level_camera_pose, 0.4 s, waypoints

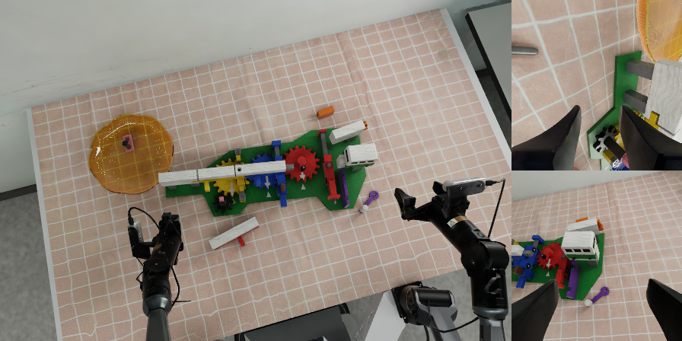R 374 920 197, -23 68 69, 97 13 19, 90. L -215 1103 141, 3 79 61, -5 -61 79, 39. Camera 1180, 0 97 26, 100 0 0
R594730299477568569597513519090 L446776285503579561495439579039

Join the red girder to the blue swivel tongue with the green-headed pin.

L437776275506579561442453567040
